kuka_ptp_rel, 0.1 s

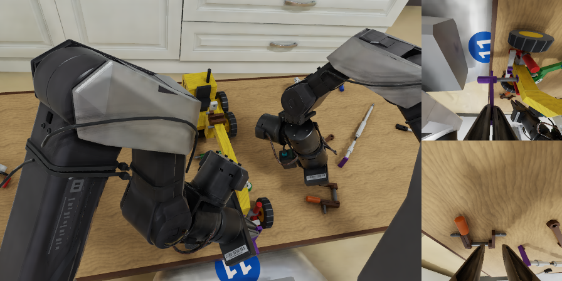R joints 32 138 -84 49 -33 -31, 272 -226 333, -16 -54 -82, 96 -29 0, 26. L joints -57 117 -21 -56 -6 -146, 144 1 422, 5 -70 -71, 100 7 0, 6. Camera -39 181 992, 54 -20 -81, -19 -97 12

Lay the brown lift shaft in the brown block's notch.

R: GRIP(25.5)
L: PTP_REL {A1 0.49, A2 -0.17, A3 -0.34, A4 0.49, A5 -0.26, A6 0.30}
L: GRIP(0.0)
